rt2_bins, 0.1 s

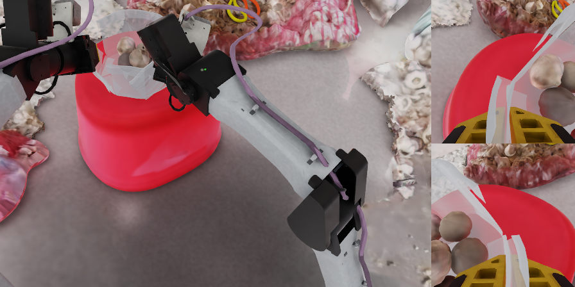R 483 25 332, 79 7 -61, -13 -95 -27, 4. L 507 212 329, 72 -24 -65, -10 -96 25, 3. Camera -4 5 870, 48 -8 -88, -4 -100 6

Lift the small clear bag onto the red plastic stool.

0 128 128 129 128 128 129 255 128 128 128 128 128 128 255
